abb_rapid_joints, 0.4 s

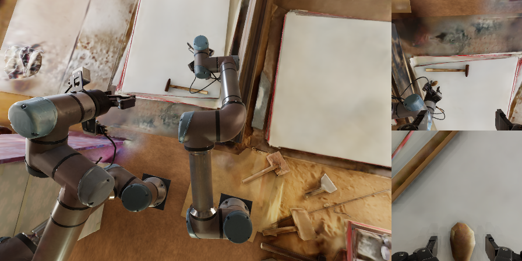R joints 104 -27 54 -117 -89 63, 770 112 43, 0 0 -100, 75 67 0, 66. L joints 72 -127 111 -104 -81 -15, 374 283 564, 52 -1 -86, 0 100 -1, 88. Camera 213 -87 1136, 16 15 -98, 23 -97 -11
T_ROB_R: MoveAbsJ [104.1,-26.7,54.0,-117.1,-89.3,63.0], vmax, fine, tool0;
T_ROB_R: g_MoveTo 66.4;
T_ROB_L: MoveAbsJ [72.5,-127.4,111.2,-103.6,-81.5,-14.7], vmax, fine, tool0;
T_ROB_L: g_MoveTo 87.6;

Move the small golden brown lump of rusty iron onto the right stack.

T_ROB_R: MoveAbsJ [104.1,-26.3,54.0,-117.6,-89.3,63.0], vmax, fine, tool0;
T_ROB_R: g_MoveTo 66.2;
